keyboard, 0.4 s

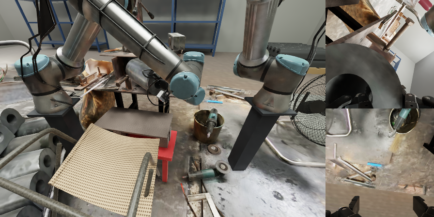R 600 -67 934, 0 87 50, -100 0 1, 88. L -58 248 685, -63 0 78, -50 -77 -40, 46. Camera 368, 0 56 83, 100 0 0

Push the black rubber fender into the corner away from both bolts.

L> d4 f1 s6 x39
